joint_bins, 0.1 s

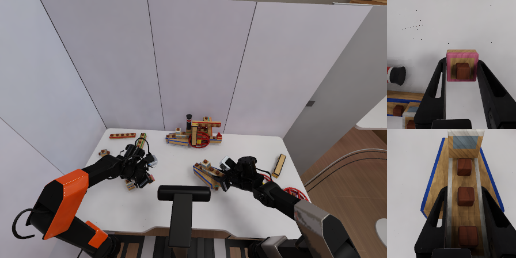R joints 30 77 -45 3 16 -12, 258 -130 153, 51 63 -59, 77 -64 -2, 32. L joints -25 89 -60 35 -12 26, 254 177 94, 25 -36 -90, -80 -61 2, 30. Camera -100 -13 808, 70 -1 -72, 3 -100 4

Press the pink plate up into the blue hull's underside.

134 136 129 116 131 127 1 136 121 131 128 127 126 0
